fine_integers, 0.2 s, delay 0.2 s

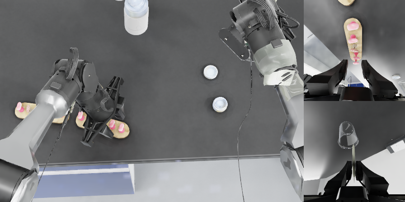R 522 -253 186, 51 -35 -78, 71 68 16, 7. L 331 83 46, -15 -26 -95, 89 -45 -2, 33. Camera 11 13 1044, 35 -2 -94, -5 -100 0
52191,-25290,18586,10349,22511,-1501,675,33086,8274,4572,25245,15671,-3991,3328

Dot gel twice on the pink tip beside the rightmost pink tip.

52188,-25290,18577,10349,22513,-1502,0,32541,6413,4752,24080,15627,-5151,3360
